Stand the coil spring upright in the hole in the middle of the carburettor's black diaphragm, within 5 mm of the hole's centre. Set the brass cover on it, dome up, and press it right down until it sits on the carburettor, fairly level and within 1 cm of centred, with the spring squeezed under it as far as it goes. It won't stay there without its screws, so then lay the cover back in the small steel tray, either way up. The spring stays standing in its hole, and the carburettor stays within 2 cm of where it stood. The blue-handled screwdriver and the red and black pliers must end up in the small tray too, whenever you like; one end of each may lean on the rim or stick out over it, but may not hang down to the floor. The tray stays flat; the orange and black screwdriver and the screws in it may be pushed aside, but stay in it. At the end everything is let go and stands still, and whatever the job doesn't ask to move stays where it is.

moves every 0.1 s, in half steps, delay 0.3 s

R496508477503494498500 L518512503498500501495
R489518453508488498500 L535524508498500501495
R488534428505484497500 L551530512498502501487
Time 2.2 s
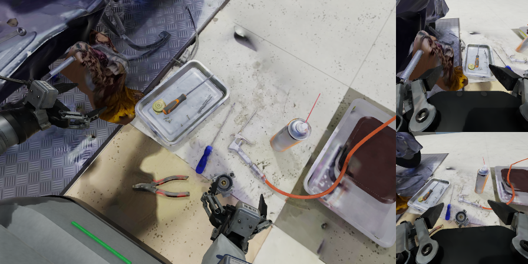C573 R530630259529559575592503462102e482553121 L438627313551556565579499439102e346553199

R488536424507482496500 L553536511497502502490e514546547
R488536424507482496500 L556534513497502502493e513546553
R493530444502490499500 L538524505
R494528446503490498500 L541524506498502501489
R489524442510486497500 L548534511497500502490
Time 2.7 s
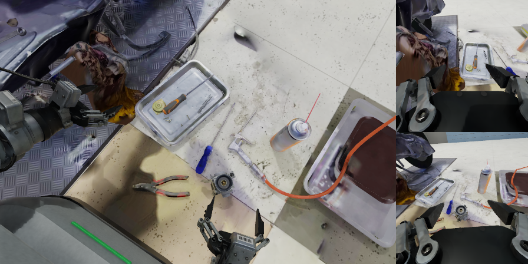C573 R527634248520551584597503474102e487544115 L447633316550558564579499439090e350561205

R488538421505484497500 L561538513496500500493e530546547
R494528446502490499500 L537524508e507526544
R498522462502494499500 L541526506498504504489
R495514468505492497500 L552536509498502504489
R494518462503490498500 L562536515498502501492
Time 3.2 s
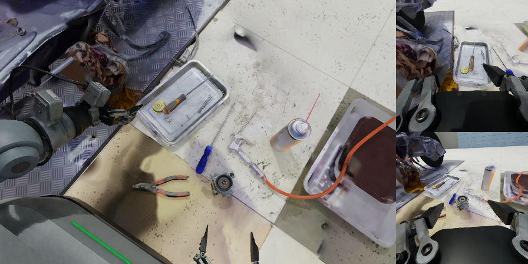C573 R524640234511545588599502486102e491538112 L458640318550560563579499439080e356570214

R497512476 L561542513497502502488e538536552
R501506490 L561542513495502503490e535534560
L563540512495504503493
L561540513497502502488
Re483506503 L561542513497502502489
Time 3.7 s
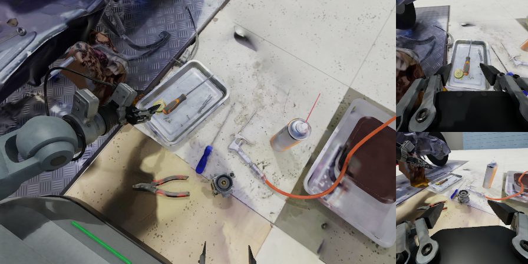C573 R523643227506543590600502492102e493538112 L471649321549563560578499437064e364578223

Re480506502 L558542512498502504492e541522557
R504502500 L559540514498502504488e539520566
R504502500 L561540513498504504490
L560540511495502503493
L554538510495500503489
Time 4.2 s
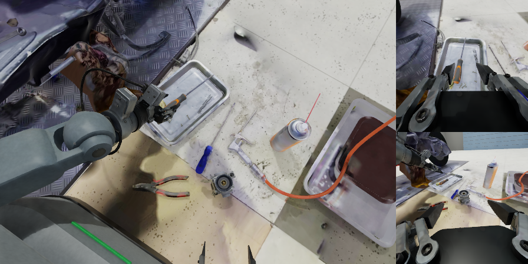C573 R523642227506542590600502492102e491538112 L486659325548566558577499436049e376585234

L546532510497500502490e535506556
Re483504503 L537528508498502501493e521502560
Re480506502 L529522511
L524518505499502503500
L522514501497500502495
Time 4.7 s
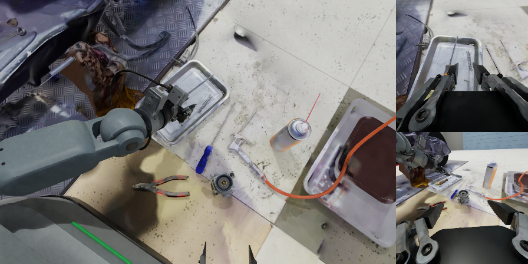C573 R523643227506542590600502492102e491538112 L499667327548569555577498436033e387588245

L517512502498500501495e508498537
L514510504e502496543
L510510506
Re485504502 L513508502
Re483504503 L514510501
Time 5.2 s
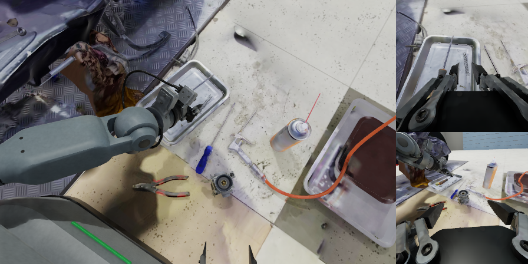C573 R523643227506542590600502492102e489539112 L504671329547570554577498436029e392588252

L512506500498502501500e506496529
L506502499e497496527
hold
hold
hold
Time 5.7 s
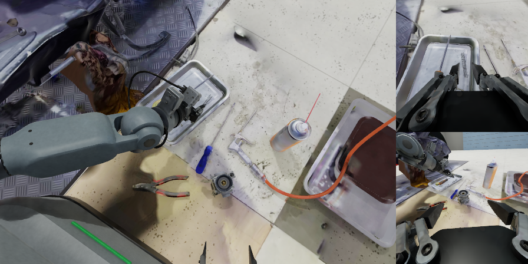C573 R523643227506543590600502492102e487540113 L507673329547570553576498435028e394588257

hold
L509518511500498500500
L518536522500496500500
L518544522
L511544519499496503500e536494530
L504536511e524494530
L505526504
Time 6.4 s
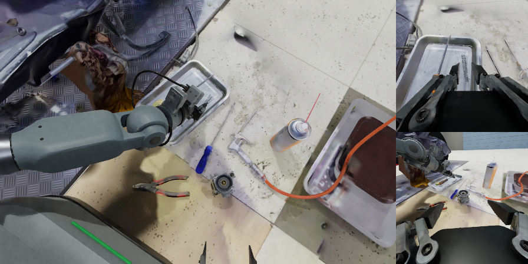C573 R523643227506543590600502492102e487540113 L509677332547570554577498436028e397588260

L503524501
L502526499
L499516498500500500494
L499508498500500500494e498496513
L501502497500502500488e498496513
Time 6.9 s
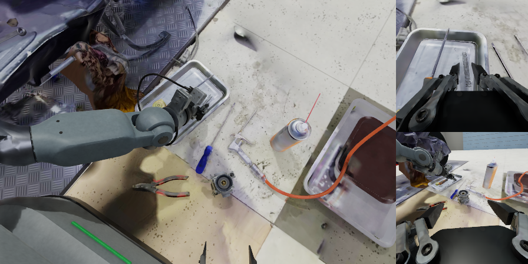C573 R523643227506543590600502492102e487540113 L511684335545570555578499437028e403587264

L498500501501502502488
L498500501500500500489
L502500499500500500491
L502500499500500500493
L500500500500500500494
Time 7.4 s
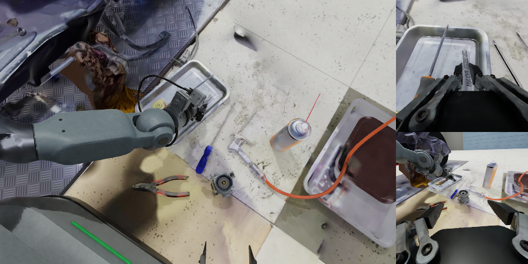C573 R523643227506543590600502492102e487540113 L510686334545570555578499437014e404586266

L500500500500500500495
L502500499500500500495
L502478499500500500504
L502458499
L503446501
L503448501
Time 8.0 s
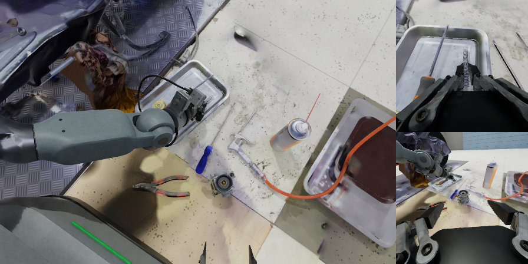C573 R523643227506543590600502492102e487540113 L510685334545571555578499437011e403586266

L503468501e481496516
L504488500e490496515
hold
hold
hold
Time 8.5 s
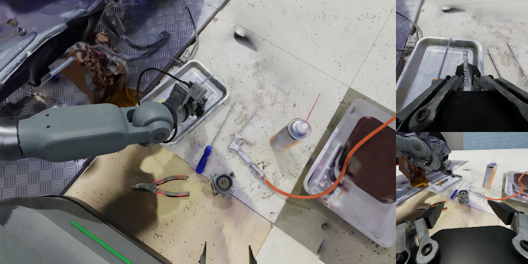C573 R523643227506543590600502492102e487540113 L511676334545570555578499437011e398586267

hold
L500492493495496499500
L501484486488490495500
L507470477480484493500
L510462469474478492500
L513454467472476491500e504502491
L510456466472476491500e502500499
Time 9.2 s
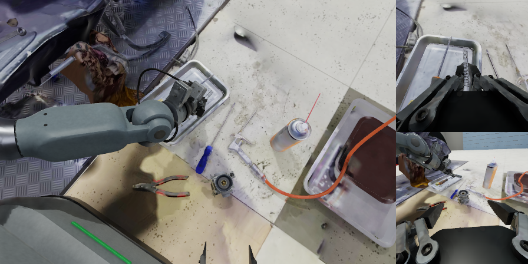C573 R523643227506543590600502492102e487540113 L510674332543573552581494441011e398586266

L510452473474478492500
L512452470472478491500
L513456467472476491500e512502493
L510460469472476491500e508500502
L511462471474478492500
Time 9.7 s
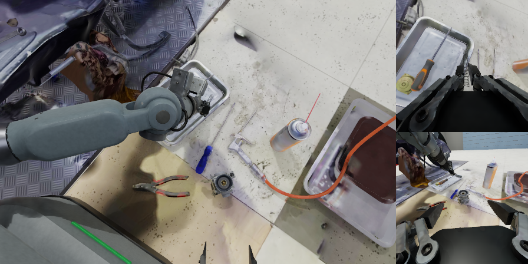C573 R523643227506543590600502492102e487540113 L511665324538583541590477463011e400587263

L511464468474476492500
L511470459472476491500e510500497
L507474461472476491500e502498511
L507474468475478494500
L512476461473478493500
